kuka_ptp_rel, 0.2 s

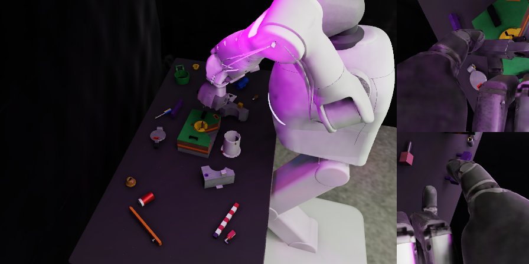R joints 70 -83 -12 112 -23 -19 -13, 379 -259 101, 20 82 -54, -47 57 68, 26, tips -49 -76 200, -46 -109 198, -28 -77 98, -6 -78 91, 12 -85 82. L joints 153 -10 -59 115 61 -27 -31, 381 15 249, -3 -71 -70, 10 70 -71, 11, tips -43 87 192, -44 107 193, -26 79 99, -6 81 93, 13 87 83. Camera 227 890 994, 16 -67 -72, -97 -22 0

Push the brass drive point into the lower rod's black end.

R: PTP_REL {A1 0.18, A2 -5.26, A3 -2.91, A4 0.58, A5 -11.27, A6 -0.80, A7 1.63}
R: GRIP(28.6)
L: GRIP(0.0)
